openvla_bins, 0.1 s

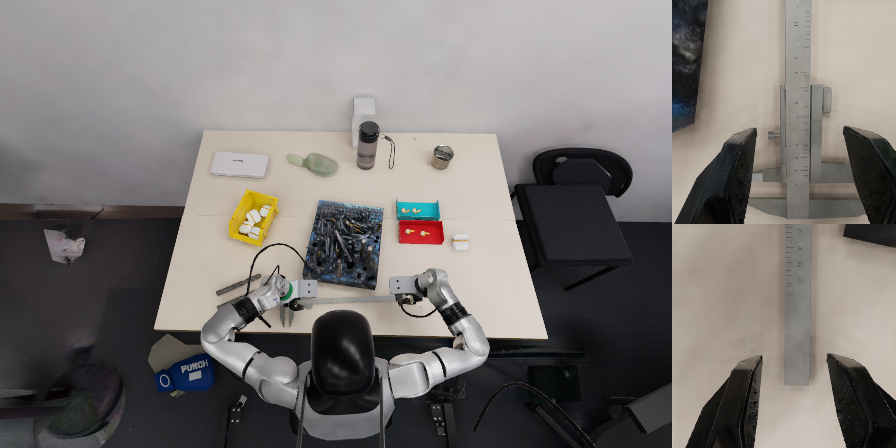R 200 221 1051, -40 44 81, -5 -89 46, 35. L -104 232 1047, 38 40 83, 4 89 -45, 48. Camera 1076, -1 -45 -89

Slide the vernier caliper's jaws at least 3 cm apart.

128 128 128 128 128 127 107 128 128 128 128 128 128 155
